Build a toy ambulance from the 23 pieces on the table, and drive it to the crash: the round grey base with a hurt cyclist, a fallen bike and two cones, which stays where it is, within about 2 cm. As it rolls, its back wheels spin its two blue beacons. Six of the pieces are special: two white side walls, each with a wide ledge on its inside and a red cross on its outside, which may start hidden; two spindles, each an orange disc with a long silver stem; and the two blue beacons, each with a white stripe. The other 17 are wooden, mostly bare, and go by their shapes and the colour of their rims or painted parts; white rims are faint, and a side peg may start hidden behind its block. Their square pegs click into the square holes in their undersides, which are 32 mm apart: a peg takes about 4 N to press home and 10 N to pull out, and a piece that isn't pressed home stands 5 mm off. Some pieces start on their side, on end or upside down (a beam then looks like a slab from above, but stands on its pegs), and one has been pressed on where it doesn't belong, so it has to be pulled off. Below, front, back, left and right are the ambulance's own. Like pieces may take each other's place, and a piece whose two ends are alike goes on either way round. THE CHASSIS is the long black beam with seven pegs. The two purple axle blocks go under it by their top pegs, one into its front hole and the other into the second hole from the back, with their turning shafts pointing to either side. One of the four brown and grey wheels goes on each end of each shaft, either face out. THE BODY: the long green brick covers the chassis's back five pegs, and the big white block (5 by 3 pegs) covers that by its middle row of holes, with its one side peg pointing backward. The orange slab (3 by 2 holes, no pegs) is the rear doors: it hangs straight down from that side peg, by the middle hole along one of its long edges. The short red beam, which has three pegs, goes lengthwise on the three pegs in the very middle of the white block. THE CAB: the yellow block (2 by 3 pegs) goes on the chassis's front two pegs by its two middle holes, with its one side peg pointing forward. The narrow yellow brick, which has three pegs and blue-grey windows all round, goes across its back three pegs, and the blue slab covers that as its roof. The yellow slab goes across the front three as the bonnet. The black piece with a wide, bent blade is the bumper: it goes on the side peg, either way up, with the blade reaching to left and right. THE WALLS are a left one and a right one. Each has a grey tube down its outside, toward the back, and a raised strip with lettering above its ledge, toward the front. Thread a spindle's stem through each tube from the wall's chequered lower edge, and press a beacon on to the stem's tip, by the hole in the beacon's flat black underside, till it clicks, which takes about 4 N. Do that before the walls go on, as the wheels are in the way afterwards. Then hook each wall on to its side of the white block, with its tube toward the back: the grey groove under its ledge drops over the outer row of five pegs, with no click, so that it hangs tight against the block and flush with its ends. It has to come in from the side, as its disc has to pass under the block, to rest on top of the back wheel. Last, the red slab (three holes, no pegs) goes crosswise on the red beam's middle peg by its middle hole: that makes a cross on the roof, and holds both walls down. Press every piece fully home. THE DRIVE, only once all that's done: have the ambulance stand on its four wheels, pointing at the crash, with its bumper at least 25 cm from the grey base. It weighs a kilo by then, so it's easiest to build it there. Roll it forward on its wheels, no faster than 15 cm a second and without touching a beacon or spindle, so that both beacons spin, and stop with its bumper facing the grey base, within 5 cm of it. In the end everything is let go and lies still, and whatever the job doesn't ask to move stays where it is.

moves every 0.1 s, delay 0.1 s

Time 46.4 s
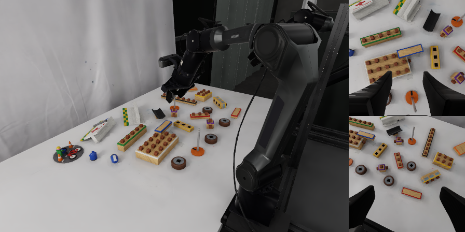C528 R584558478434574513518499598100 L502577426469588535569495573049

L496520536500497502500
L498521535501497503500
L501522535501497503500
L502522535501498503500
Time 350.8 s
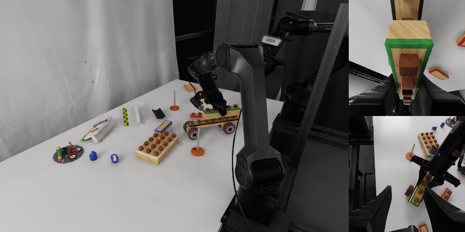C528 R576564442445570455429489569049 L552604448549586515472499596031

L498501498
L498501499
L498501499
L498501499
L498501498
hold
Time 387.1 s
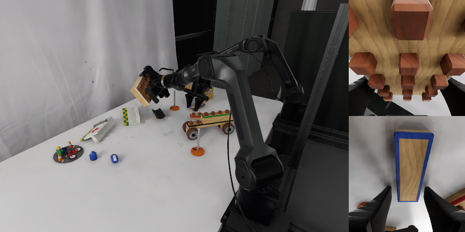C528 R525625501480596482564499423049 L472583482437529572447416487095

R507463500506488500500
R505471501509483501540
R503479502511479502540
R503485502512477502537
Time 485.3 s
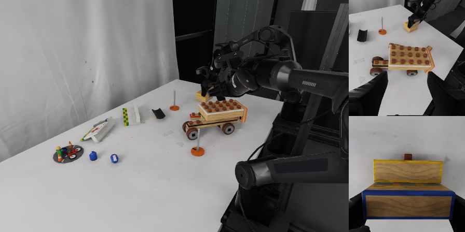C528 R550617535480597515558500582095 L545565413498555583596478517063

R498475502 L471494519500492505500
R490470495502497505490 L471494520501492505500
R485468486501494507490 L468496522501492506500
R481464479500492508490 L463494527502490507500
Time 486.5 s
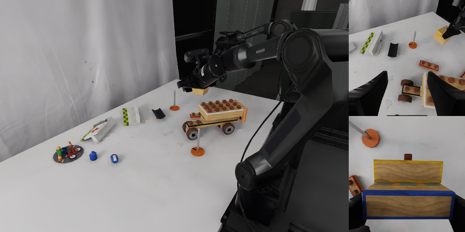C528 R541599515463593504540512591095 L517568435471557577591492540063

R484478476501492511490 L476498522503497505500
R485477475501492511490 L477500522503498505500
R485476472501491512490 L475502525503497505500
R485472467501489514490 L469505530504497506500
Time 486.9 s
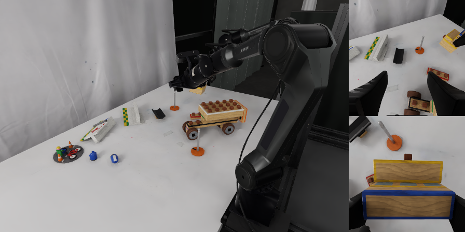C528 R538594507455590499531517594095 L510571442467556576590494543063

R487477476501492511490 L477501522504498505500
R488476475501492512490 L479503522504499505500
R488475472501492512490 L479506525504500504500
R488471466501490514490 L475511530504501504500
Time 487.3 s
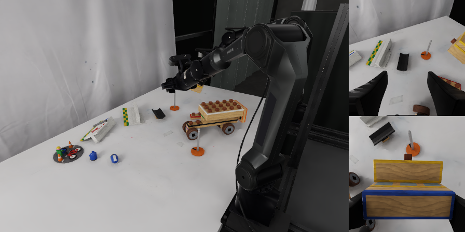C528 R535589497447585493520520596095 L503575449463554575589497545063

R489476475501493511490 L482506522504501503500
R491475474501493512490 L483507521504502502500
R492473472501493513490 L483510524504503502500
R493470466501491515490 L479515528504504502500
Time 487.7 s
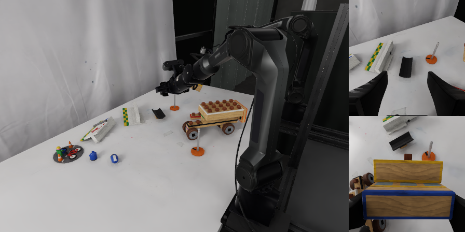C528 R532583487440579487509523597095 L496581456462553576589499546063

R493475475501493512490 L486510521503503502500
R495475477501494512490 L488512520504503501500
R496475477501494512490 L487515523504504501500
R497472473501494514490 L484520526504505501500
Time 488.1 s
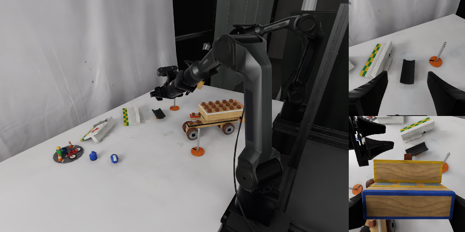C528 R532577477432571481497524597095 L490590464464552577590498543063

R497477481501496511490 L486526525503506500500
R497484491501498507490 L489526522503506499500
R497489499501500504490 L492523520503505499500
R497491502502501504490 L495517516503504499500
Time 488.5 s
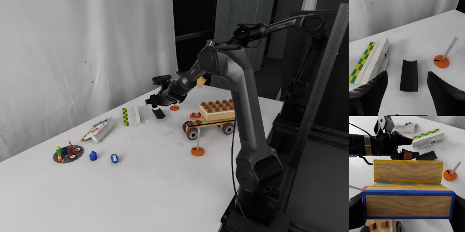C528 R531573472429566477491524597095 L485602470469553579592497539063

R497492502501501503490 L497511515504503500500
R497492502501500503490 L498507513504503500500
R497493501 L499505512503503501500
R497493500 L499502510503502501500
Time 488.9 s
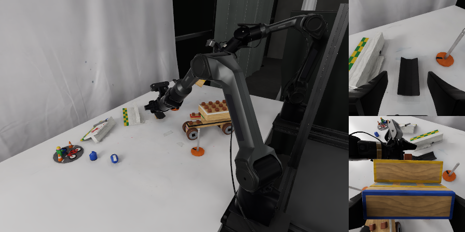C528 R531572472428566478491523597095 L485608473471553580593495537063

R498494501 L499500509503502502500
R498495501 L500499509503502502500
R498496501 L500499509503501501500
R499498501 L500499509503501501500
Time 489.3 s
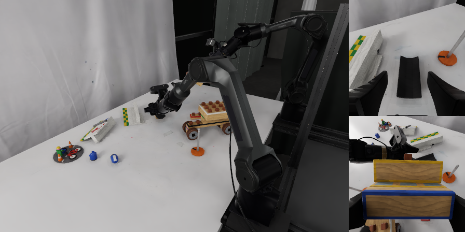C528 R531571472427565478490523597095 L484611474471553580593495537063

L501498509503502501500
L502495508503502501500
L503492507503502501500
L503491506503502502500
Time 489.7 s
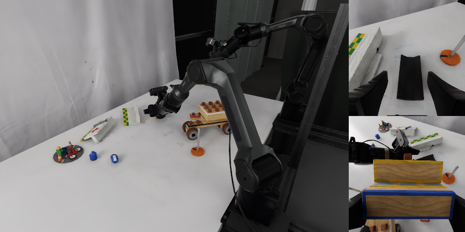C528 R530571472427564478490522597095 L483613475471553580593495537063

L503491506503502502500
L503491506503502502500
L503492505
L502495503
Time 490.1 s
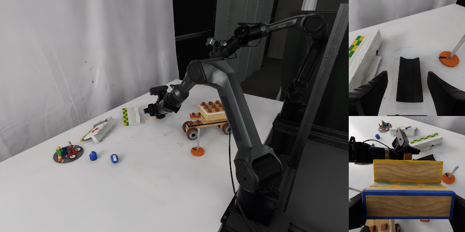C528 R530571472427564478490522597095 L483612476471551581593495536063

L501496502
L501497501
L501498501
L501498501
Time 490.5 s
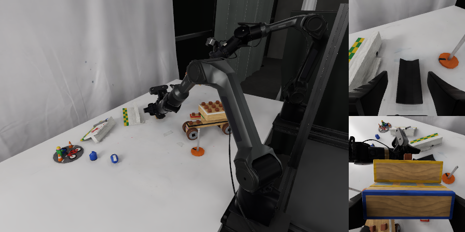C528 R530571472427564478490522597095 L484611477471551581593495536063

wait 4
L499505503
L498512506
L498512506
L499518505
L499520505
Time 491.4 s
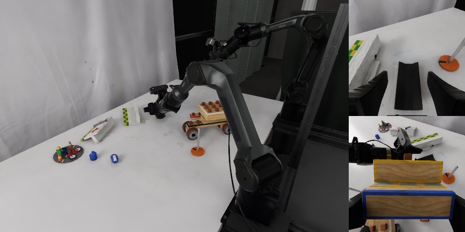C528 R530571472427564478490522597095 L483612479471549582593495536063

L499519506
L499518505
L499516504
L499515503
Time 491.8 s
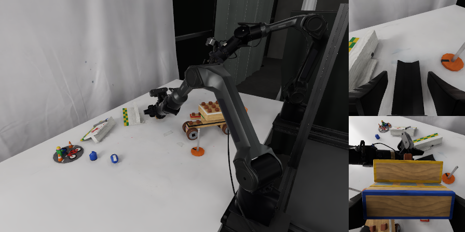C528 R530571472427564478490522597095 L482616481471549582593495536063

L499515503
L499515503
L500513501
L500511500
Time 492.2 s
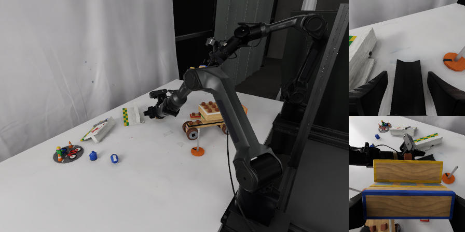C528 R530571472427564478490522597095 L482618482471549582593495536063

L501509499
L500507499
L500507499
L501507498
L500507498
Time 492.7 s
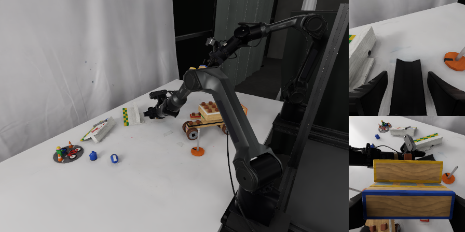C528 R530571472427564478490522597095 L482619482471550582593495536063

L500505499
L500504499
hold
hold
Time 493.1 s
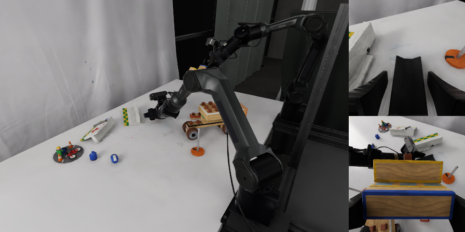C528 R530571472427564478490522597095 L482620482471550582593495536063

hold
L500500499500500500460
L500500500500500500460
L500500500500500500460
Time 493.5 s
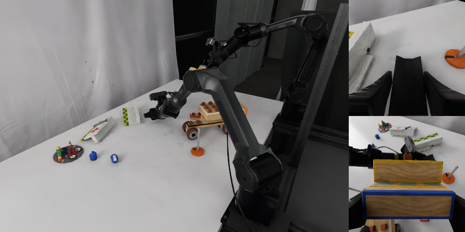C528 R530571472427564478490522597095 L482620482471550582593495536043

L500500500500500500460
L500500500500500500460
L500500499500500500460
hold
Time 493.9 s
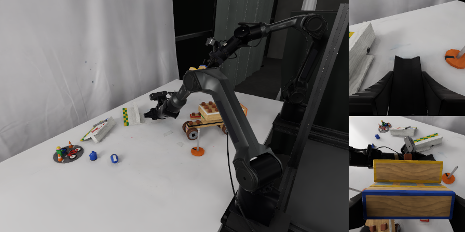C528 R530571472427564478490522597095 L482620482472550582593495536043

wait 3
L499488499
L498476497
L497464494503497495490
L494455490507495491490
L491457485511493487490
L489462482513492485490
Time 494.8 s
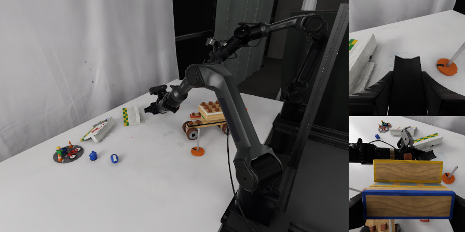C528 R530571472427564478490522597095 L483611481473548583592488537043

L491464481515492484490
L493464481515493484490
L495463482516494484490
L495463481516494483490
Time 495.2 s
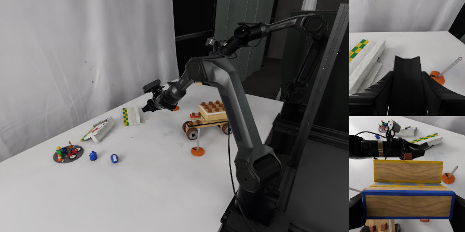C528 R530571472427564478490522597095 L481600474473540588583464542043

R488502499504495501490 L496463481516495483490
R477505499507489503490 L496464480515495483490
R467509498509484504490 L497464479515495484490
R465513497510482505490 L498464479515496484490
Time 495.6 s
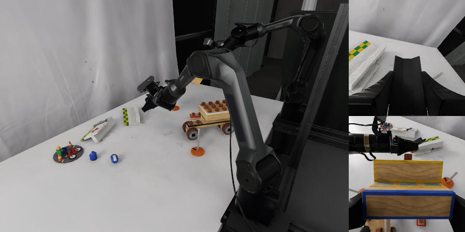C528 R526571473427564476484518597095 L480592469474531591573444540043

R464515496510481505490 L500465478516496483490
R465516496510481506490 L500465478516496483490
R477511496507487504490 L500475484511498489490
R480511495506488504490 L500476485510498490490
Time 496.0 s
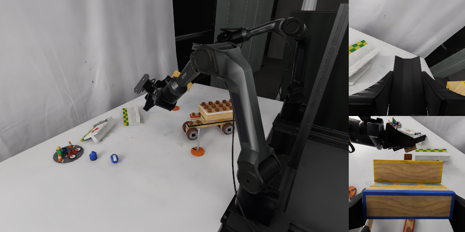C528 R514577473429563468462504593095 L480582462475520595557424531043

R481510495505489504490 L500478485509498490490
R480510494505488504490 L501478485509499490490
R487508494503491502490 L500482489507499493490
R490507493502492502490 L503490495505500496490
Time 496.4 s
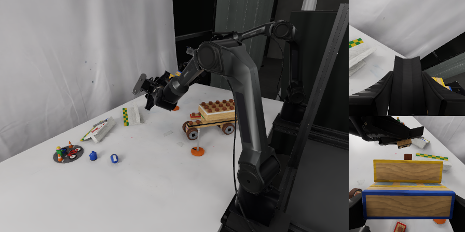C528 R508580473429562465455498589095 L481578458475515596549417526043

R491507494502493502490 L506495499503500498490
R490507494502493502490 L507498501503500498490
R491506494502494502490 L506497502503499498490
R492506494502494502490 L507497503
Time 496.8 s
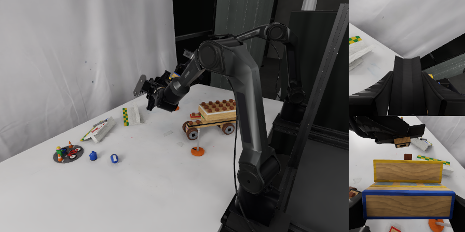C528 R505582473430561463449494586095 L482577457475514596546414524043

R493505493501494502490 L507498503
R493505493501494501490 L507499503502500500490
R495504493501495501490 L505498502
R497503493500497500490 L503497502
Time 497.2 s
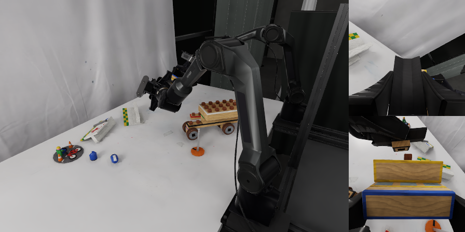C528 R502584473431561461445490583095 L484578458475512596544413522043

R499501493 L501498501
R500500493
R500500494
R500501494
R500500495
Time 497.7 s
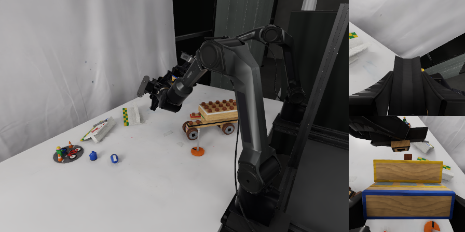C528 R502585473431561461444490582095 L484577458475511596544413522043

R500500496
R500500497
hold
hold
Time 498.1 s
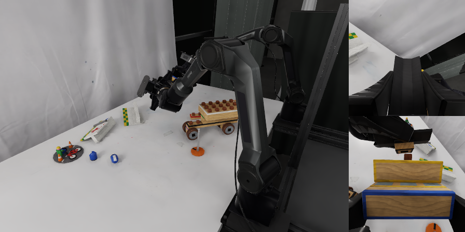C528 R502585471432561459443490581095 L484577458475511596545413522043

hold
hold
L498495498502500500490
L496491496
L498493498
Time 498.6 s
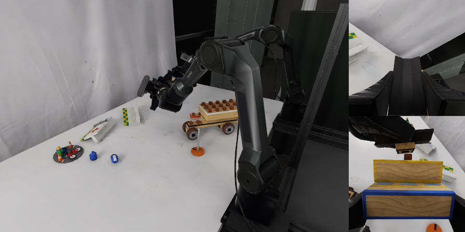C528 R502585471432561459443490582095 L485577458475511596545413521043

L501496501
L502498501
L501498501
L500498500
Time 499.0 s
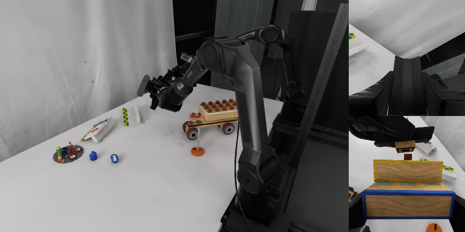C528 R502585471432561459443490582095 L485576458475510596545413521043

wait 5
L502499501501501500490
L503500503502501500490
L505502504
L505504504
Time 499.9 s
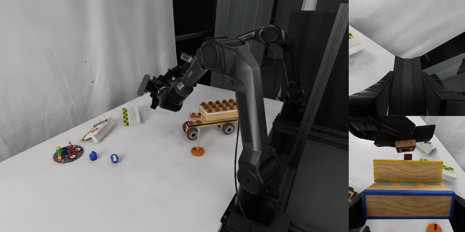C528 R502585471432561459443490582095 L485575459475508597545413519043

L504508504
L503510503
L503509506
L503507509
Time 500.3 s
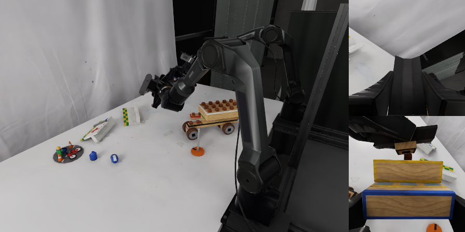C528 R502585471432561459443490582095 L487575460475507597546413517043

L502504511
L502501514
L502504511
L501507508498501498490
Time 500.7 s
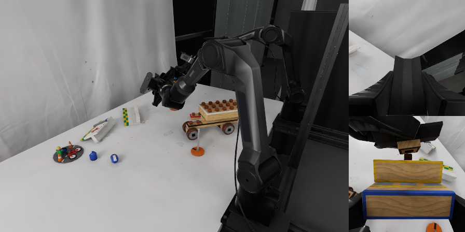C528 R502585471432561460443491582095 L487573462475506597546413517043

L501508506494503499490
L502509505490505501490
L501509504486507503490
L501509501484508505490
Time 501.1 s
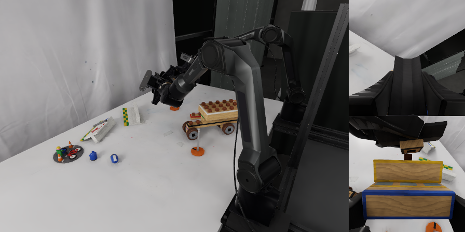C528 R502585472432561460444491582095 L487573464478511597548415520043

L501510499488506503490
L500511497492503501490
L500512496496501500490
L499512496496500499490
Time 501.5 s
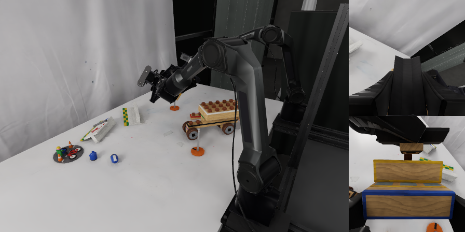C528 R502585471432561459443491582095 L487573463483517597552418523043

L499512496496500499490
L500511497497500499490
L500511497497500499490
L500511497497500499490
L500510498497500500490
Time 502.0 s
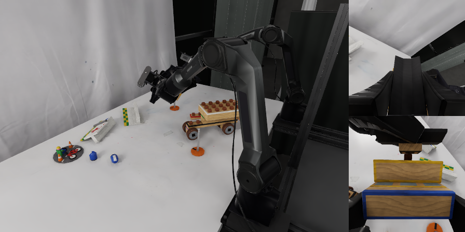C528 R502585471432561459443491582095 L487574463483518597552418524043

L500508499
L500507499
L500506499
L500505500
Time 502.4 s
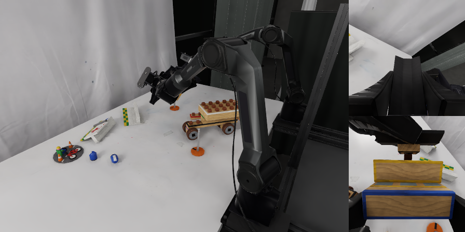C528 R502585471432561459443491582095 L487575462483519597552418525043

L500504500
L500503501
L501503501
L501502501
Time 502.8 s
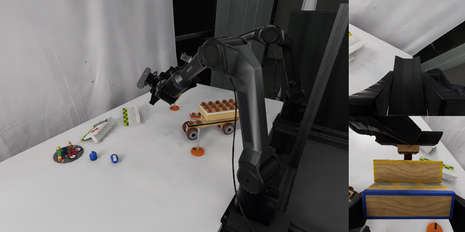C528 R502585471432561459443491582095 L487575462483519597552419526043

L501502501
L501502501
L501502501
L501502501
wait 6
L496499496504497497490
L492498491507495495490
L493497491507495496490
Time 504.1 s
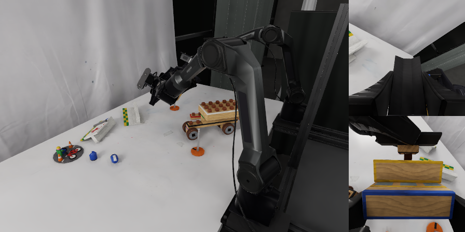C528 R502585471432561460443491582095 L486577461481519596550417526043

L491494490508495496490
L489492490509495497490
L487490490509494497490
L487489490509494498490
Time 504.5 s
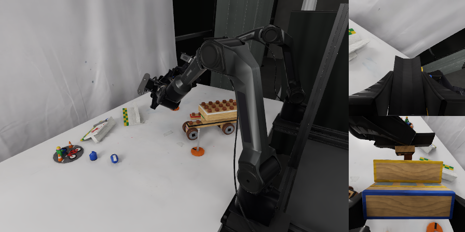C528 R502585471432561459443491582095 L486578460479515597545414523043

L488488491507495499490
L490487493506497500490
R501502501 L491486495505497501490
R501502501 L491486495504498501490
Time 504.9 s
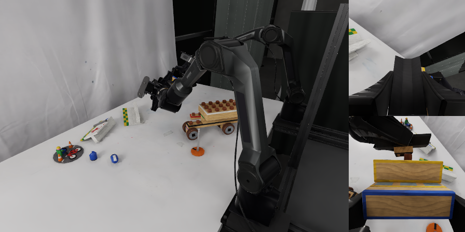C528 R502585471431561459443491582095 L485579459477513596543412522043

R501502500 L493488496504498501490
R500502500 L495489498504498501490
R500502500 L498491500504498501490
R501502501 L498491500504498501490
R501502500 L497490499504499501490
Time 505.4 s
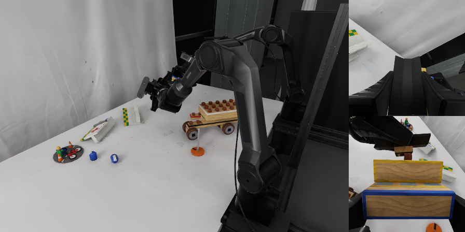C528 R502584471431560459443491582095 L485579459476512596543412522043

R500502500 L497489499504499501490
R500502500 L497489499503499501490
R500502500 L497490499503499501490
L497490499503499501490
L498490499503500501490
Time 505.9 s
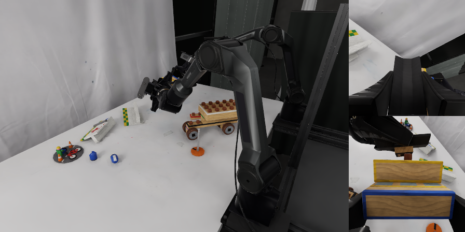C528 R502584471431560459443491582095 L485579459475511596543412521043

L498491499
L498493500
L499494500
L499495500
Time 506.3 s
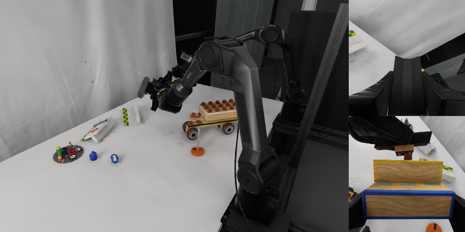C528 R502584471431560459443491582095 L485578459476510596543412520043

L499495500
L499496500
L499497500
L499498500
hold
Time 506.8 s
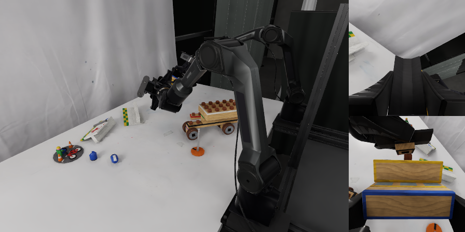C528 R502584471431560459443491582095 L485577459476509597543412519043

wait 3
L502500501
L504500502499499501490
L505501503
L505504504
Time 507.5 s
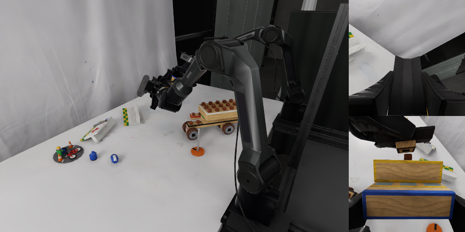C528 R502585471432561459443491582095 L485576459476509597544412519043

L506508504
L506509504
L505508506
L505507508
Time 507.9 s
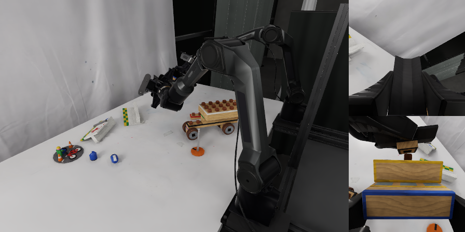C528 R502585471432561459443491582095 L486575460475507597545412518043

L504505510
L503503513
L503505510
L503507507
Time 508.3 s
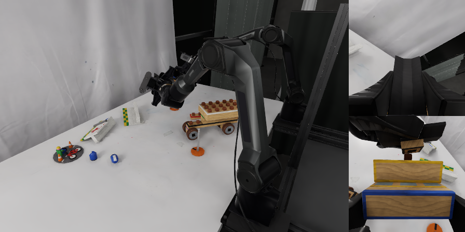C528 R502585471432561459443491582095 L486573463475507596545413518043

L503510504493503501490
L503510504490505502490
L503511503486507504490
L504510502485508505490
